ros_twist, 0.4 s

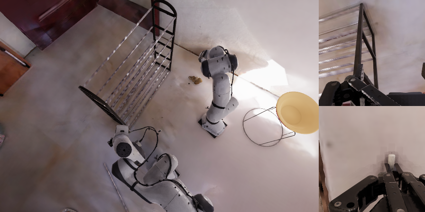R 350 -696 16, -1 0 -100, -24 97 0, 10. L 354 353 404, 48 0 -88, 3 100 2, 88. Camera 46 272 1456, 24 -22 -95, -68 -73 0

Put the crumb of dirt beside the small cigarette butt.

right_twist: {linear: {x: -0.002, y: 0.000, z: 0.036}, angular: {x: 0.00, y: -0.01, z: 0.00}}
right_gripper: {position: 0.045}
left_twist: {linear: {x: 0.000, y: 0.000, z: 0.000}, angular: {x: 0.00, y: 0.00, z: 0.00}}
left_gripper: {position: 0.088}
